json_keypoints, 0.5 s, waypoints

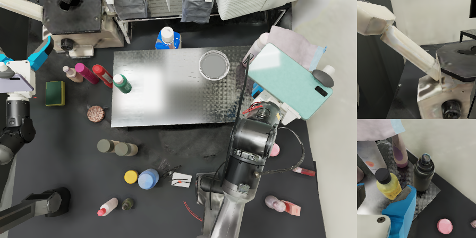R 264 -471 246, 42 -51 -75, -76 -65 1, 73. L 538 275 207, 100 2 -1, 1 -99 -13, 157. Camera 120 -193 855, 15 0 -99, -10 -100 -1
{"right": {"points": [213.1, -409.9, 336.0, 299.1, -440.4, 245.3, 228.3, -500.7, 246.1]}, "left": {"points": [418.0, 273.0, 208.4, 539.3, 187.2, 195.9, 536.8, 362.4, 218.5]}}

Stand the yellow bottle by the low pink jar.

{"right": {"points": [246.3, -442.1, 298.9, 327.4, -463.9, 201.2, 257.0, -525.4, 201.2]}, "left": {"points": [418.0, 273.0, 208.4, 539.3, 187.2, 196.0, 536.8, 362.4, 218.6]}}
